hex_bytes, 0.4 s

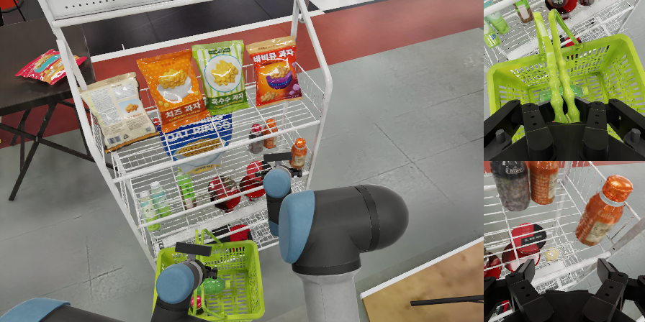R 141 939 735, 18 70 69, 98 -19 -5, 77. L -131 955 381, 7 88 46, 99 0 -15, 0. Camera 1656, -1 77 64, 100 1 0

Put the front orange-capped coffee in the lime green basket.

9C08E0789684A20B36173800800800800800800FEC
